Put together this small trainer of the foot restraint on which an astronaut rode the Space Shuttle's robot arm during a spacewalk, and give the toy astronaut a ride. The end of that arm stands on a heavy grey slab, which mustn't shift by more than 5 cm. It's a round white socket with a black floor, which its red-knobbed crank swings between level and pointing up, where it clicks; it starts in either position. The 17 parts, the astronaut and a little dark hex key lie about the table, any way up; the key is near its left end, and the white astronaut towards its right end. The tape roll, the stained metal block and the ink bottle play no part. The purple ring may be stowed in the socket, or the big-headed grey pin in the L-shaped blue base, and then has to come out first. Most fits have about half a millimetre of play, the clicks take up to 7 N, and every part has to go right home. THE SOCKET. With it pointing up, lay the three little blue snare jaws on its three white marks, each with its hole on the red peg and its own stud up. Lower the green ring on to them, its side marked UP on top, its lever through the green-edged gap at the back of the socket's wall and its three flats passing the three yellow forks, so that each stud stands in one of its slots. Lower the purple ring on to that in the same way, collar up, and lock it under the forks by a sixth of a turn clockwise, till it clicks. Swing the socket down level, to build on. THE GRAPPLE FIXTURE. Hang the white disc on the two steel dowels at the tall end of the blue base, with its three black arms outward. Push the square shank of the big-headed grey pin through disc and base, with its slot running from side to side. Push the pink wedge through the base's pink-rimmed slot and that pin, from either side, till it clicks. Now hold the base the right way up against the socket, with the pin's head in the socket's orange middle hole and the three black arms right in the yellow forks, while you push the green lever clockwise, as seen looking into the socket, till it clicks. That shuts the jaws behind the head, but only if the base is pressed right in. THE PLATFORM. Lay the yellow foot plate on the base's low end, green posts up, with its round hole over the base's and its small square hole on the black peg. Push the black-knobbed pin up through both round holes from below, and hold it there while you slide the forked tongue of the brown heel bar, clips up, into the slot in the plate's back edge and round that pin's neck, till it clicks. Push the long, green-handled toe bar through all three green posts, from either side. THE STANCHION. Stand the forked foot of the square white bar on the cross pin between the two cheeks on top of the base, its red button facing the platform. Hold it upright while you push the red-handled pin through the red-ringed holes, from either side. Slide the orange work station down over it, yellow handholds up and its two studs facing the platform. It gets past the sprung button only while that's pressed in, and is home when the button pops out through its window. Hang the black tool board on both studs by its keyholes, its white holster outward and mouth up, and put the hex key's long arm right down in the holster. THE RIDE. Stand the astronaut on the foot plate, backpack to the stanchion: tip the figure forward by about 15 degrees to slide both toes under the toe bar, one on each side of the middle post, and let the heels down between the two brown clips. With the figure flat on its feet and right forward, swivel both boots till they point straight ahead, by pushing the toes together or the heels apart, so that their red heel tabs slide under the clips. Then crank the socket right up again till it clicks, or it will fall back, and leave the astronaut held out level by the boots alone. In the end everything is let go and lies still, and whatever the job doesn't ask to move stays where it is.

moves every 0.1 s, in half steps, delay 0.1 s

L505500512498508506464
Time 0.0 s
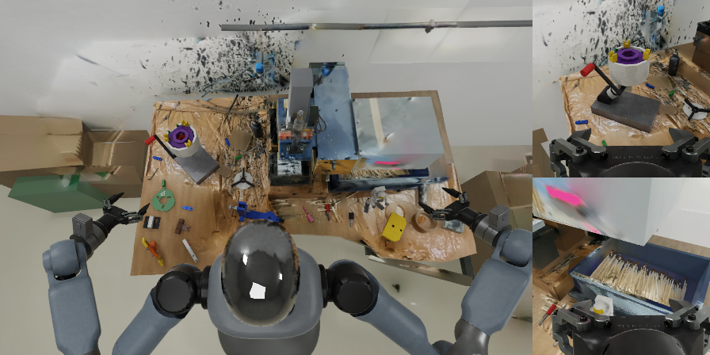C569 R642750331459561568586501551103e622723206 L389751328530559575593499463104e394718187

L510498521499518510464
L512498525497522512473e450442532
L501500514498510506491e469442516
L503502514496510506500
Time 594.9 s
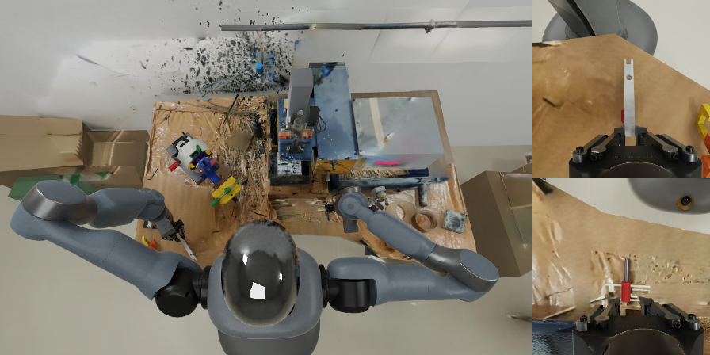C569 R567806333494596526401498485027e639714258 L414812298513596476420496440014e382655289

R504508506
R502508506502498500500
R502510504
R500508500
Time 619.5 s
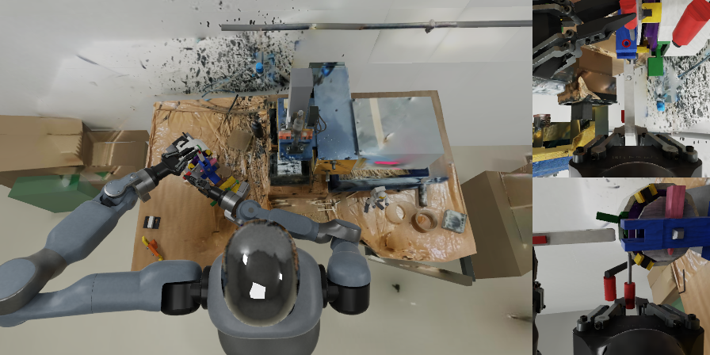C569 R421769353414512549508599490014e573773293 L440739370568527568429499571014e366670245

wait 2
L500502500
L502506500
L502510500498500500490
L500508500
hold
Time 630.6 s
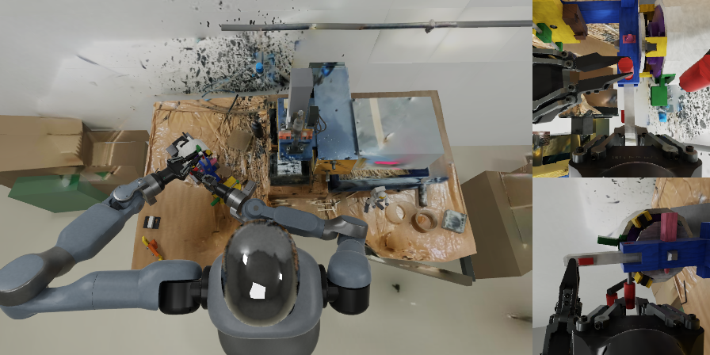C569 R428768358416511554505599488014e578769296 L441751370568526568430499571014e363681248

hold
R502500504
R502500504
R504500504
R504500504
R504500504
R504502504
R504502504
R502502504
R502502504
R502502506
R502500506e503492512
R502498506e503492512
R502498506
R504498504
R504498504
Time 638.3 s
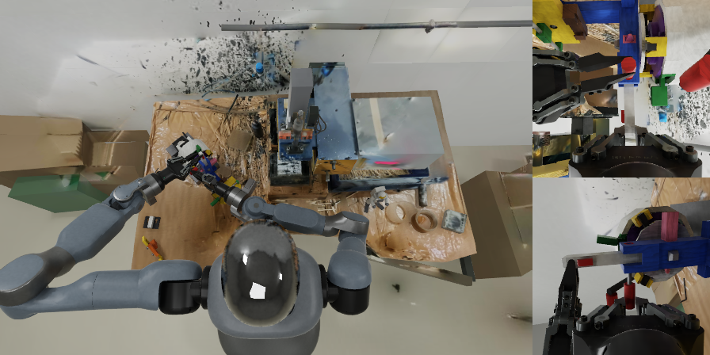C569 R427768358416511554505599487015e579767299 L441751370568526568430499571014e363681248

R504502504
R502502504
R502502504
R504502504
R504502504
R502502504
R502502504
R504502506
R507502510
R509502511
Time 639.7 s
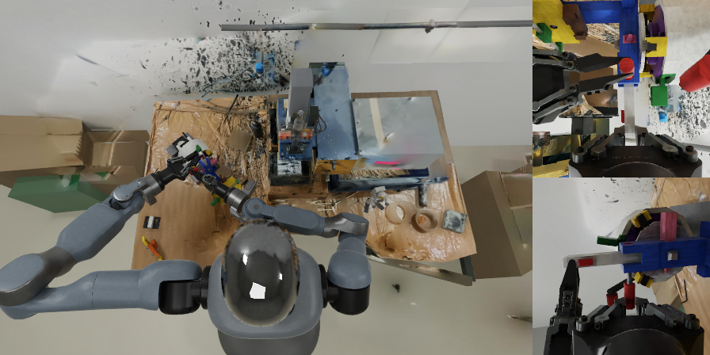C569 R427768358416511553504599487014e579768298 L441751370568526568430499571014e363681248

R500500500500500500490
hold
hold
hold
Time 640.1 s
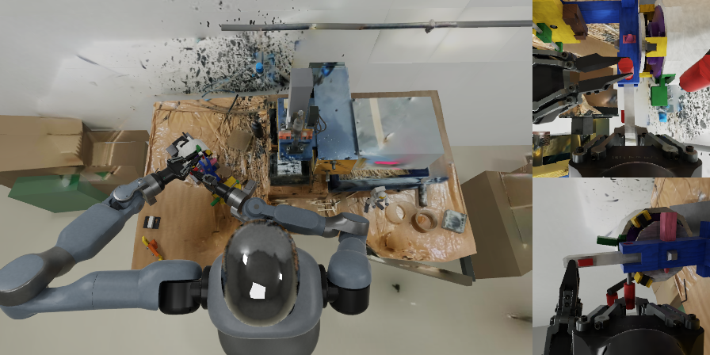C569 R428768358416511553504599487014e579767299 L441751370568526568430499571014e363681248

hold
R502498502
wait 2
R504500500
R502502502
hold
R502502502
R500502504
R500502504
R500500506
R500498506
R500496504
R502496504e505492510
R504496502e507492510
R506498502
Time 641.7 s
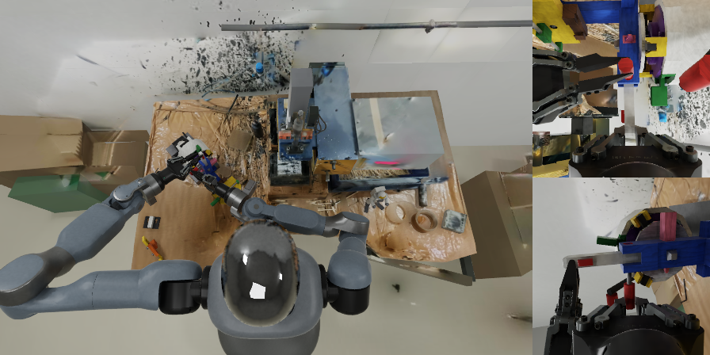C569 R428768358416511553504599487014e579767299 L441751370568526568430499571014e363681248

R506500502
R504502502
R502504502
R500504504
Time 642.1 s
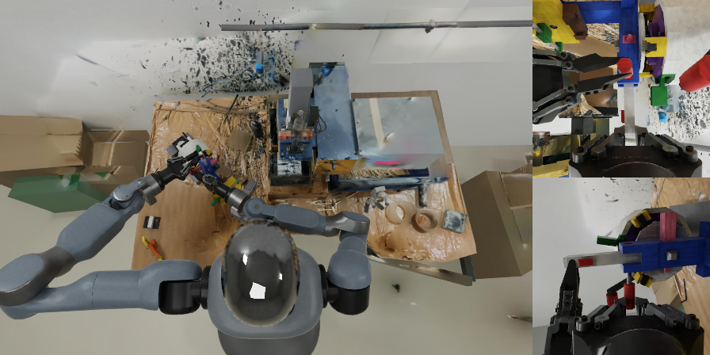C569 R428768358416511553504599487014e580767299 L441751370568526568430499571014e363681248

R498504506
R498502506
R498500506
R500498506
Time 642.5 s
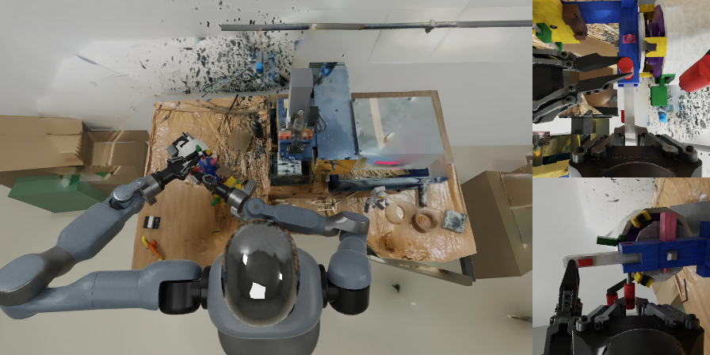C569 R428768358416510553504599487014e579767299 L441751370568526568430499571014e363681248

R502496506
R504498504
R504500504
R504500504
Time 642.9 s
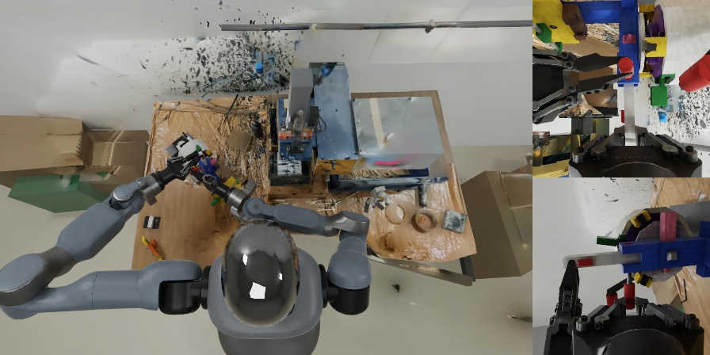C569 R428768358416511553504599487014e579767300 L441751370568526568430499571014e363681248

R504500504
R504500504
R504500504
R500500500
hold
R498500500
R496500500
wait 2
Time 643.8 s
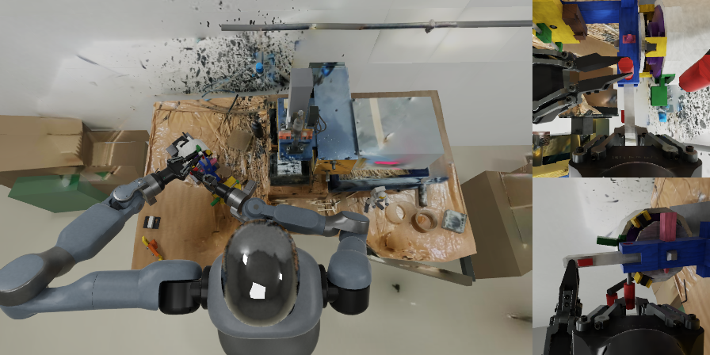C569 R428768358416511553504599487014e579767300 L441751370568526568430499571014e363681248

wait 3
R502500502
R504500504
R506500506
R509500507
R511500509
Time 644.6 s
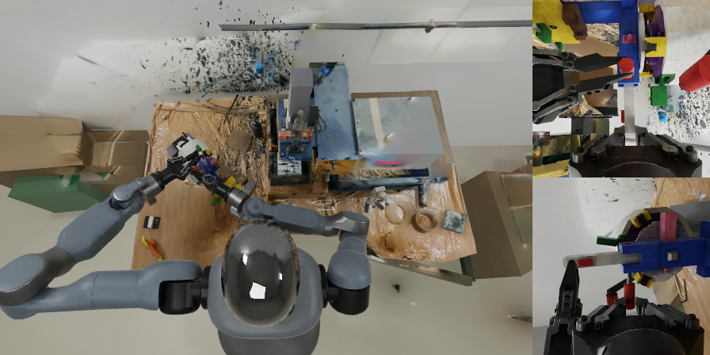C569 R427768358416511553504599487014e579767300 L441751370568526568430499571014e363681248

R513500515
R510500519500500500490
R508502525
R510502527
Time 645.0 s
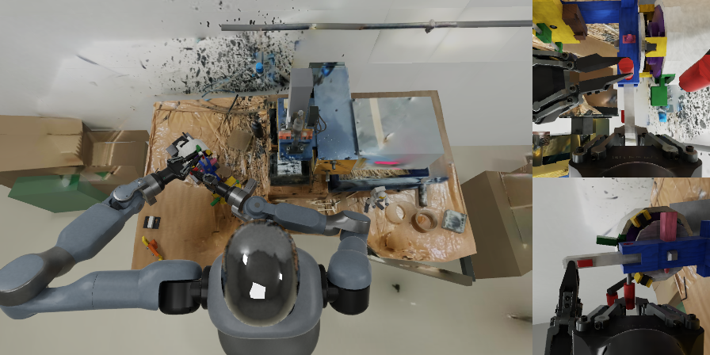C569 R427768358414510551504599486014e580766300 L441751370568526568430499571014e363681248

R514502527
R516502527
R516502527
R518502529
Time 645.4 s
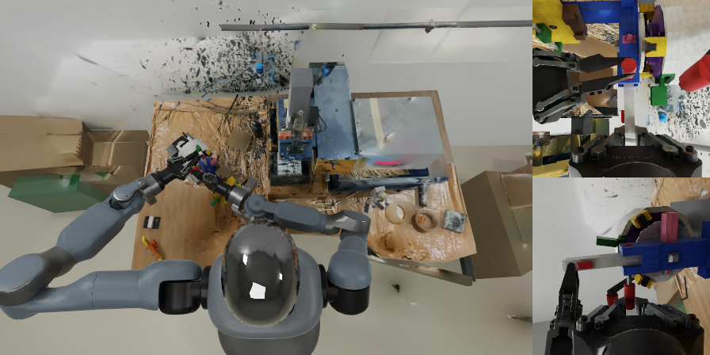C569 R427768359414510550504599486014e580766300 L441751370568526568430499571014e363681248

R518502531
R518502531
R521502533502506498490
R521502535502506498490
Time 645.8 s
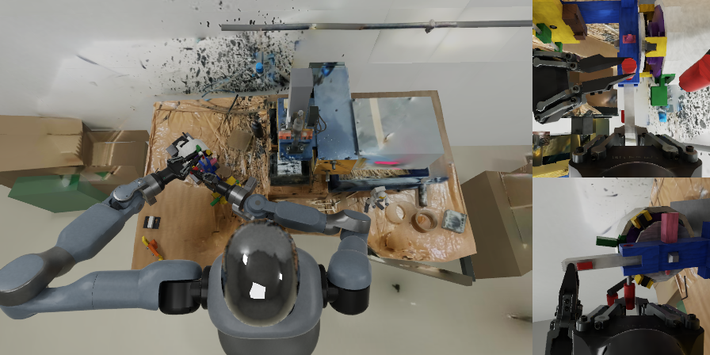C569 R427768359414510549504599486014e580766300 L441751370568526568430499571014e363681248

R523502534502506498490
R523502534502506498490
R523502536502506498490
R523502536502506498490
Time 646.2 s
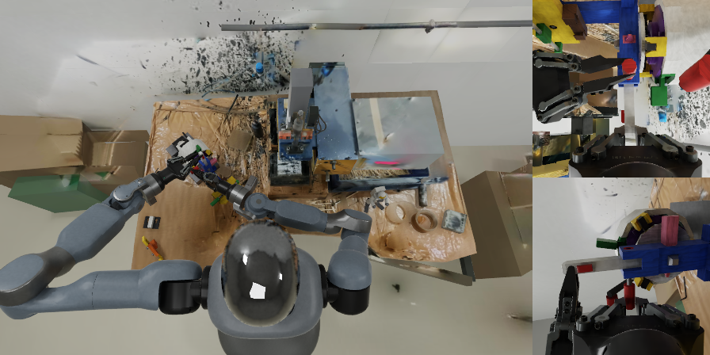C569 R428768359413511549504599486014e581765301 L441751370568526568430499571014e363681248

R523502538504506498490
R523502538504506498490
R521500535502506498490
R518500531502506498490
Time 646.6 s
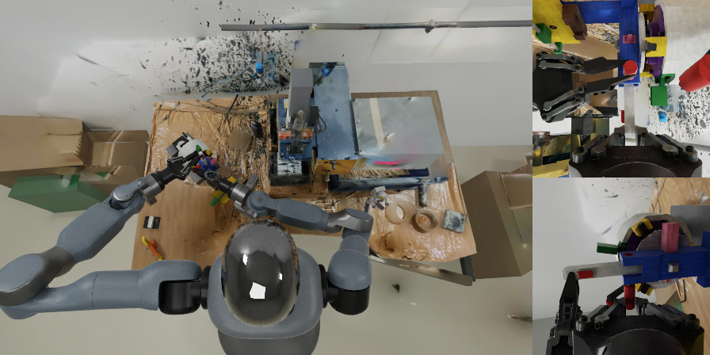C569 R429768361413511548505599487014e582765301 L441751370568526568430499571014e363681248

R516500529502506498490
R516500529502506500490
R516500529502506500490
R516500527502506500490
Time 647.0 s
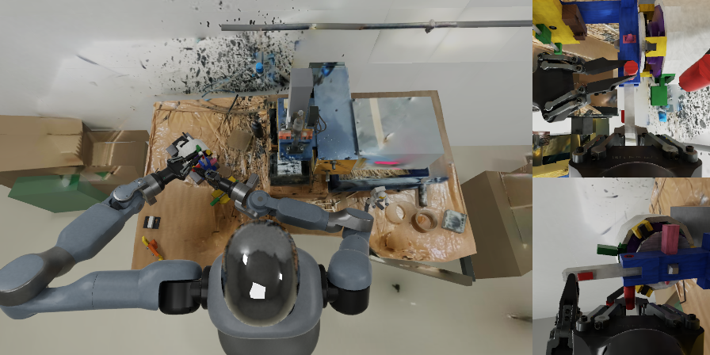C569 R429768361413511548505599487014e582764301 L441751370568526568430499571014e363681248

R516500527502506498490
R516500527502506498490
R516500527502506498490
R516500527502506500490
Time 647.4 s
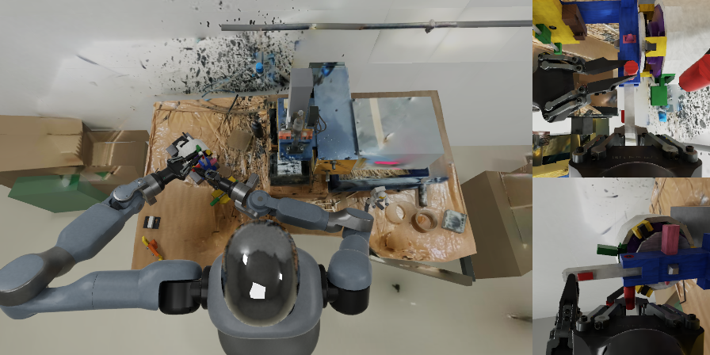C569 R429769362413511548505599487014e582764301 L441751370568526568430499571014e363681248

R516500527502506500490
R505500514500508500490
R492500503500508498490
R483498493
R479498486
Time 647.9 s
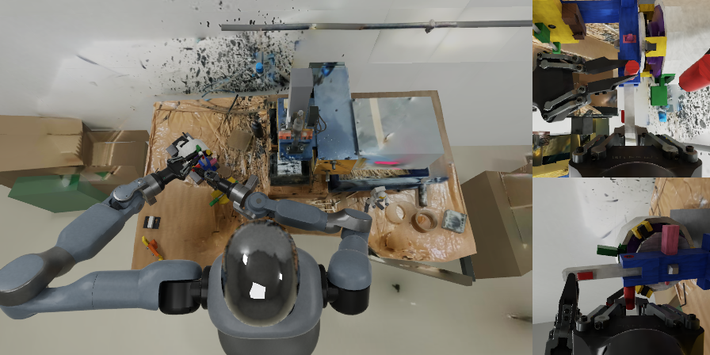C569 R429769362415511551506599487014e581765301 L441751370568526568430499571014e363681248

R474498480
R476498480
R474498476500494502490
R472496472500494502490
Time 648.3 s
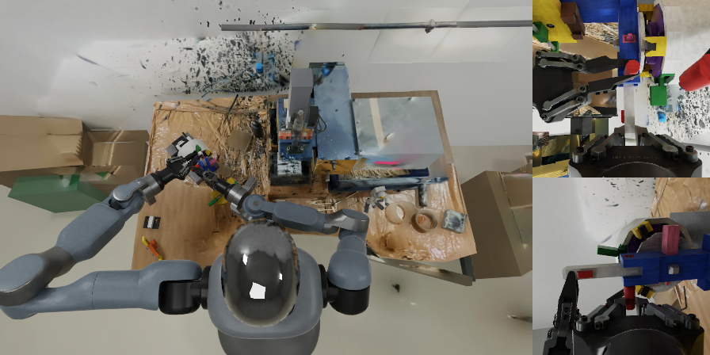C569 R428769362417511554506599488014e578766301 L441751370568526568429499571014e363680248

R469496468498494502490 L504500500
R469496464498492502490 L504500498
R467496462498492502490 L504500498
R465496459498492502490 L504500498
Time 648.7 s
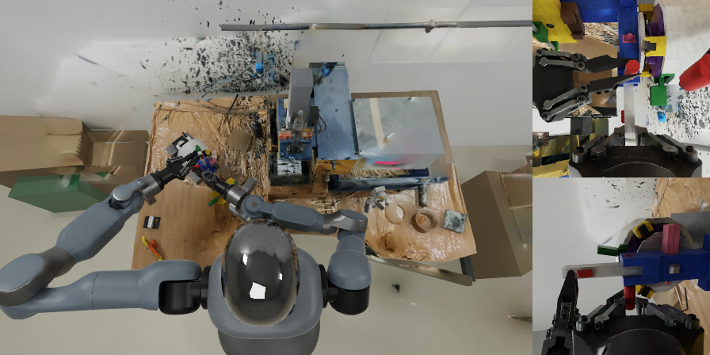C569 R427769362417511555505599488014e578766301 L441751371568526568429499571014e363680248

R465496457498490500490 L506500500
R467496456498488500490 L506500500
R467496456498488502490 L506500500
R469496456498488502490 L506500498
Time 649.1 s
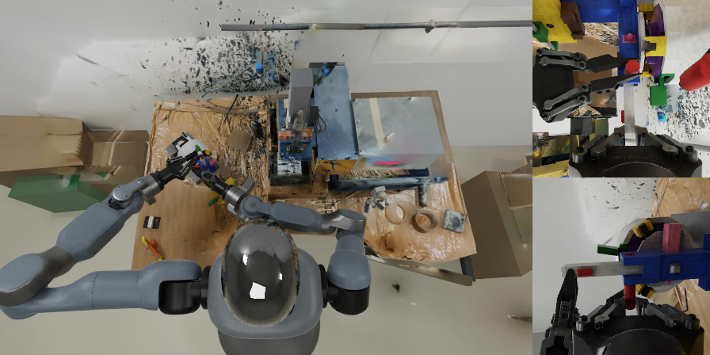C569 R427769362418511556506599488014e577766301 L441751370568526568429499571014e363680248

R469496456498488502490 L506500498
R469496456498488502490 L506500500
R469496456498488502490 L506500500
R471496456498488502490 L506500498
R471496456498488502490 L506500498
R481496467498490502490 L506500500
R492496477496492502490 L506500500
R499496484496494502490 L506500498
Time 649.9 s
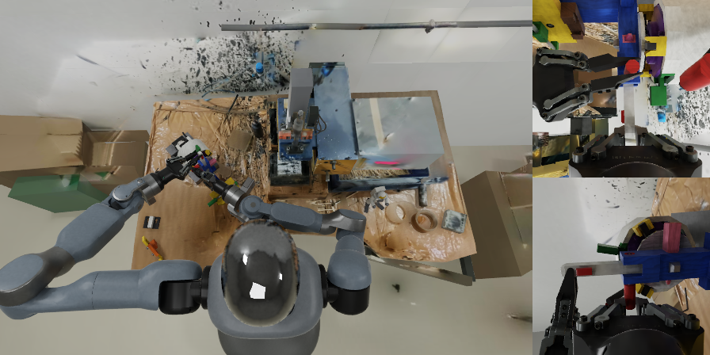C569 R426769361417511554506599488014e577766301 L441751370568526568429499571014e363680248

R513498507 L504500498
R517498511
R519498515500504500490
R519498519
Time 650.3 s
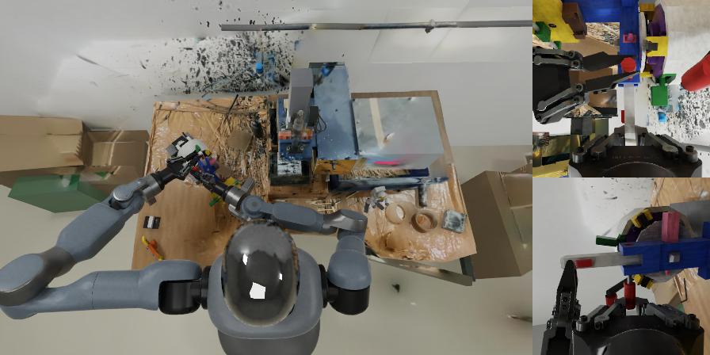C569 R426768359415512552505599486014e578766301 L441751370568526568429499571014e363681248

R522498522500506500490
R524498526500506500490
R526498530502508500490
R526498530502508500490
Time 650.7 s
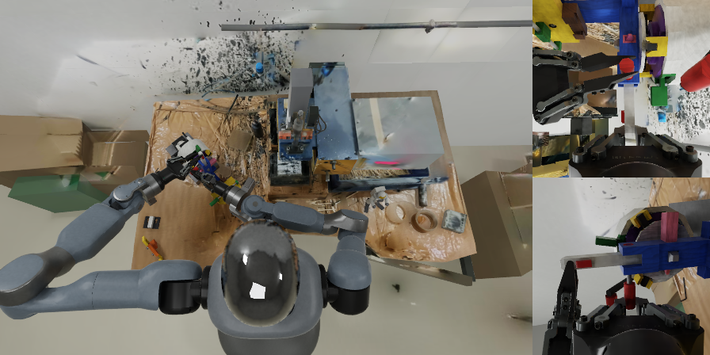C569 R426768359415512551505599486014e578766301 L441751370568526568429499571014e363681248

R526498530502508500490
R524498530502508500490
R522498530502508500490
R522498530502508500490
R522498530502508500490
R522498530502508500490
R522498530502508500490
R522498530502508500490
R525498532502508500490
R527498534502508500490
R529498536502508500490
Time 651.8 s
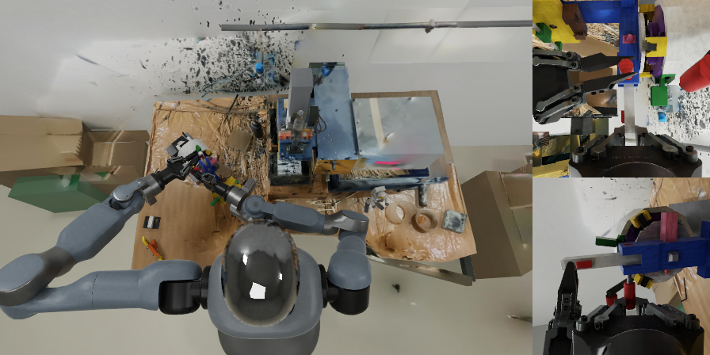C569 R427768359415511551504599486014e579766300 L441751370568526568429499571014e363681248

R531498538502508500490
R531498540502508498490
R533498542502510498490
R533498544504510500490
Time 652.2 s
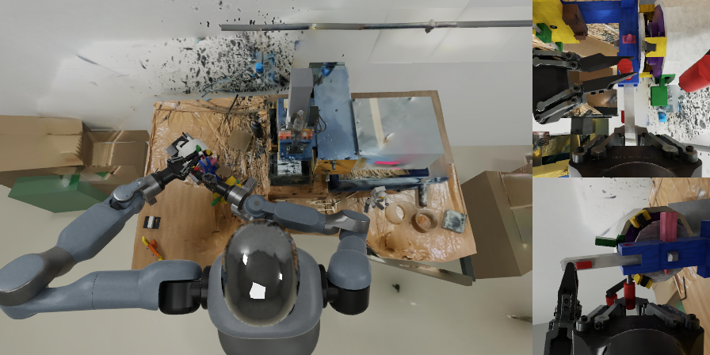C569 R427768359414512550505599485014e579766300 L441751370568526568429500571014e363681248

R534498546504510500490
R534500546502510498490
R536498547502510498490
R536498549504512498490
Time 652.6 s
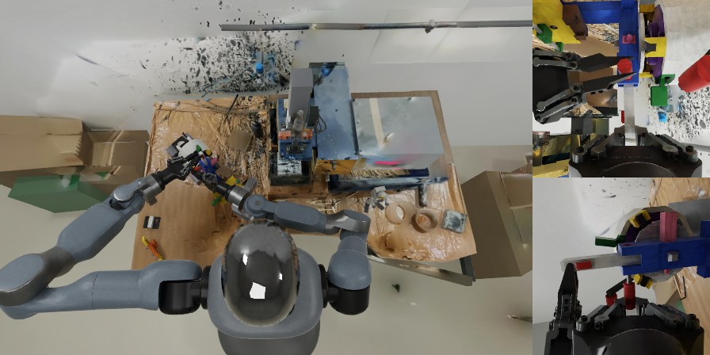C569 R427768359414511550505599485014e580766300 L441751370568526568429500571014e363681248

R536498549504512500490
R538498551504512500490
R538500553504512498490
R500500500500500500490
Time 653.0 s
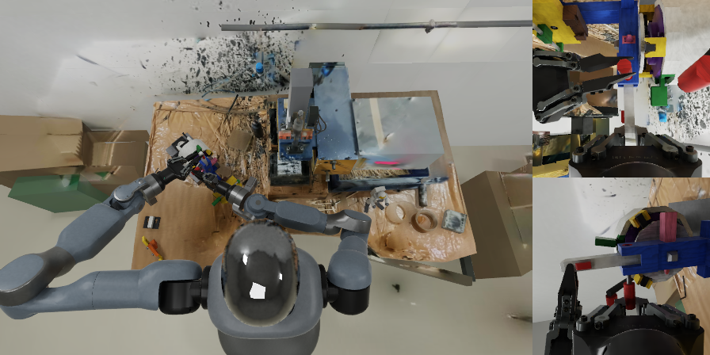C569 R428768359414511549504599485014e580766300 L442751370568526568429500571014e363681248

hold
R502500506
R502500506
R502498504
R504496504
R504498504
R506498504
R506500504
R506500502
R504502504
R504502504
R504504504
R502504506
R500502506
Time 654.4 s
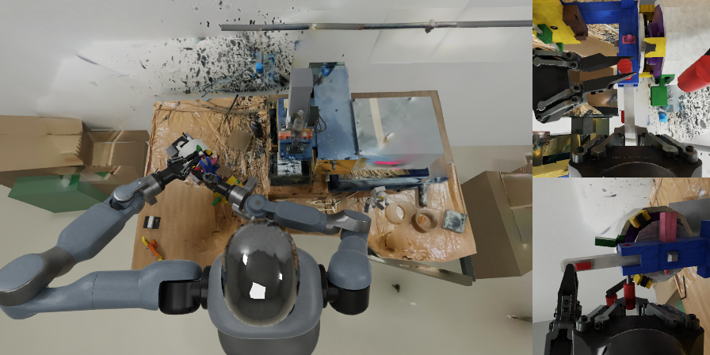C569 R427768359414511549504599485014e580766300 L441751370568526568429500571014e363681248

R501502508
R503500508
R503498508
R505496508
R504496506
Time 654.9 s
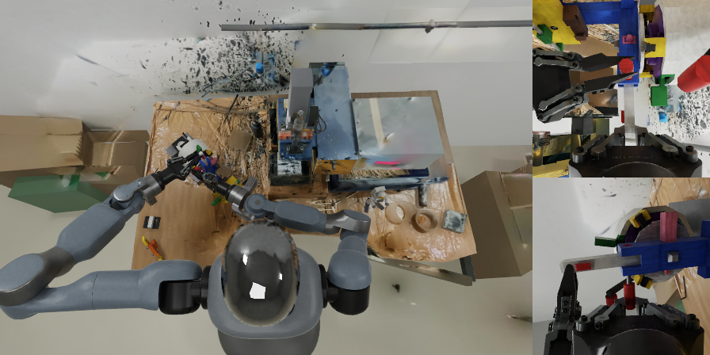C569 R427768359414511549504599485014e580766301 L441751370568526568430500571014e363681248

R506494506
R508494503e509490507
R510496503e511490507
R510496501
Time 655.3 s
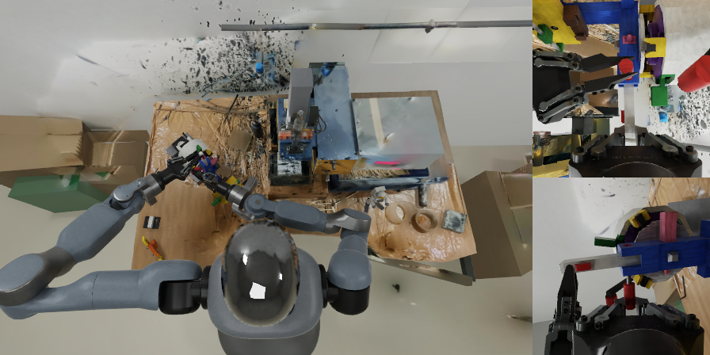C569 R427768359414512549505599485014e580765301 L442751370569526568430500571014e363681248

R508498501
R506500502
R506502502
R504504502
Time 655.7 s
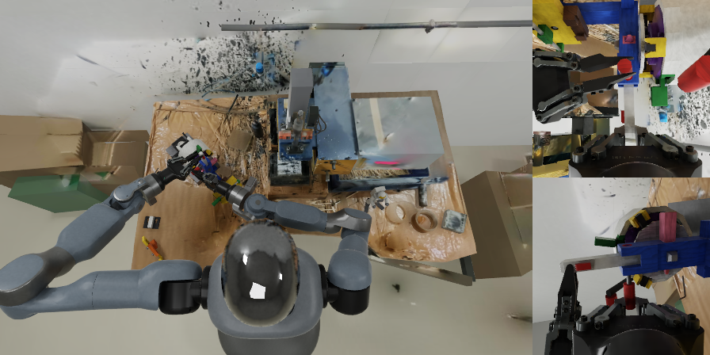C569 R428768359414511549504599485014e581765301 L441751370569526568430500571014e363681248

R502506504
R500506506
R498504506
R499502508
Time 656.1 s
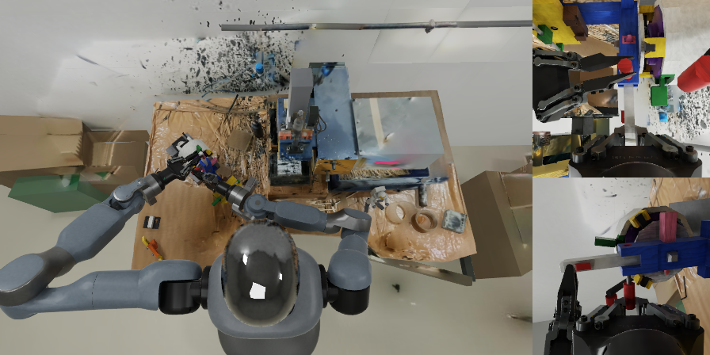C569 R427769359414511550504599486014e580765301 L441751370569526568430499571014e363681248

R501500508
R503498508
R504496506
R504494504
